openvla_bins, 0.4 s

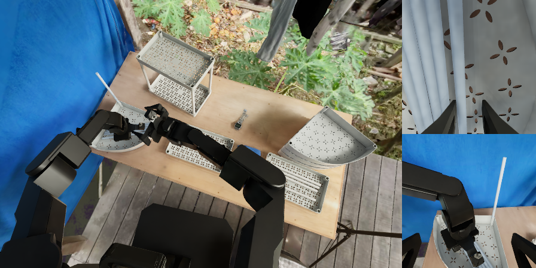R -220 -49 824, -89 -29 35, 40 -86 30, 98. L -349 9 1073, 1 34 94, 13 93 -34, 27. Camera 1026, -1 -34 -94

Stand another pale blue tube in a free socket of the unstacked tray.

128 128 128 128 128 128 254 128 127 128 128 127 128 0
